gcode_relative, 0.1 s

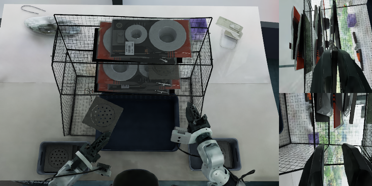R 321 -161 267, 93 28 -23, 24 -2 97, 25. L 240 97 242, 73 -69 0, 7 8 -99, 9. Camera -1 4 1147, 39 -1 -92, -1 -100 1

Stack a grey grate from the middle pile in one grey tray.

T1 G91 G1 X5.5 Y5.6 Z5.9 A0.2 B-0.4 C0.0 S26.1
T2 G91 G1 X-3.7 Y7.2 Z-11.9 A-0.1 B0.9 C1.7 S0.0
